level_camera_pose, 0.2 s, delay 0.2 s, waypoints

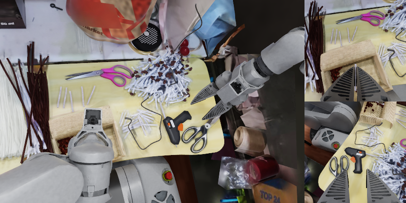R 350 691 201, -27 93 -23, -60 2 80, 54. L 3 723 100, -1 96 29, 100 1 2, 3. Camera 799, 25 93 29, 97 -26 0
R587673300473593477440502580054 L501681275499596529600501502003

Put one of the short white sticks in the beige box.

R586672301472594478439501580055 L503686273499596530600500504000
